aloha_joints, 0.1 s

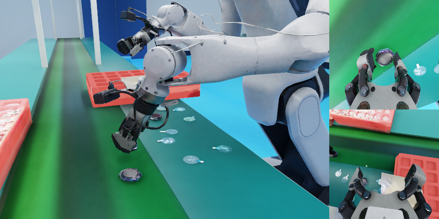R joints -89 -78 93 -127 -76 -4 63, 459 -248 230, 82 12 -56, 16 -99 2, 121. L joints 48 -74 -53 -66 62 -17 -58, 533 133 44, 36 -25 -90, -66 -75 -5, 49. Camera 654 769 366, -32 -89 -33, -94 33 0
[0.837, -1.298, -0.917, -1.152, 1.090, -0.291, -1.018, 0.41, -1.549, -1.370, 1.627, -2.220, -1.333, -0.069, 1.107, 1.00]

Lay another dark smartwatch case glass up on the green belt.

[0.811, -1.321, -0.907, -1.062, 1.107, -0.310, -0.966, 0.26, -1.549, -1.370, 1.627, -2.220, -1.333, -0.069, 1.107, 1.00]
